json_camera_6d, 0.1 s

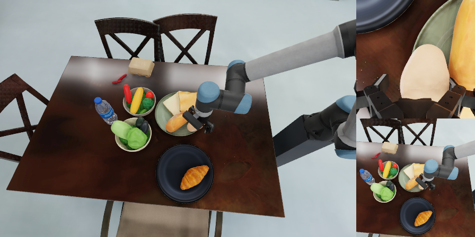R 104 32 896, -1 45 89, -69 -65 32, 85. Camera 854, 0 -45 -89
{"arm": {"position": [0.104, 0.032, 0.896], "rotation": [-0.724, 0.614, -0.316, -0.690, -0.649, 0.321], "gripper": 0.085}}

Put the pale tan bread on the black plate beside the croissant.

{"arm": {"position": [0.104, 0.032, 0.896], "rotation": [-0.725, 0.613, -0.315, -0.689, -0.650, 0.321], "gripper": 0.081}}
